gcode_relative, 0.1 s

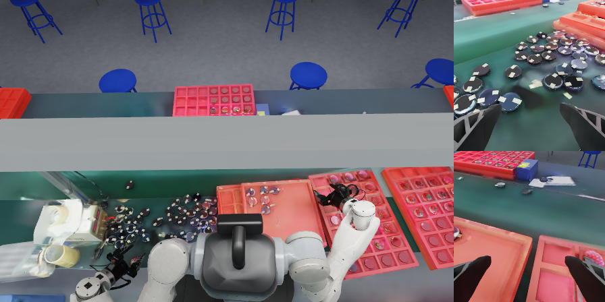R 352 -404 165, 74 32 -59, 38 -92 -2, 82. L 102 431 100, 70 -44 -56, -53 -85 0, 65. Camera -170 23 1340, 53 1 -85, -1 -100 -2

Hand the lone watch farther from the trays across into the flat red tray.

T2 G91 G1 X-13.1 Y12.5 Z-8.7 A0.0 B0.0 C0.0 S63.9
